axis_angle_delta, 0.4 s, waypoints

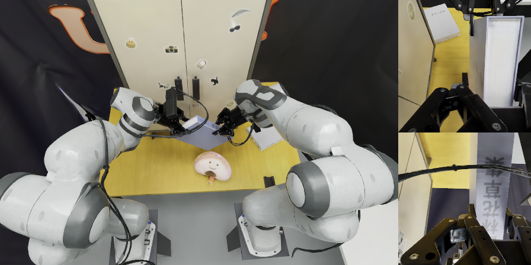R 360 -107 410, -1 70 -71, -100 -1 0, 35. L 364 8 443, 1 -71 -70, -100 0 -1, 53. Camera -154 -5 1313, 49 -3 -87, -7 -100 -1

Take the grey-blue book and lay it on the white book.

right position: 0.2 -0.7 0.2; rotation: 0.10 -0.83 -0.55 0.4; gripper: 0.0
left position: -0.2 1.9 1.6; rotation: 0.66 0.48 -0.58 0.7; gripper: 8.8
